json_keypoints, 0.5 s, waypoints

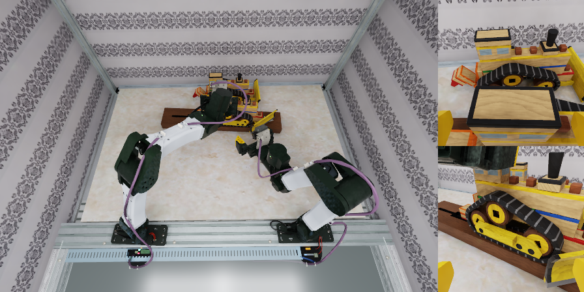R 358 -117 131, 89 44 -10, 44 -90 1, 93. L 493 1 194, 91 -9 -41, -10 -99 0, 92. Camera -102 2 848, 49 1 -87, -1 -100 -1
{"right": {"points": [251.1, -169.5, 143.2, 333.3, -66.2, 130.5, 383.2, -167.4, 131.1]}, "left": {"points": [384.0, 11.8, 243.1, 487.6, -54.7, 194.3, 498.7, 56.6, 194.6]}}

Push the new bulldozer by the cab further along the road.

{"right": {"points": [251.3, -169.6, 143.3, 333.5, -66.3, 130.6, 383.3, -167.5, 131.2]}, "left": {"points": [403.1, 9.2, 231.5, 504.6, -61.2, 183.3, 519.2, 50.5, 182.7]}}
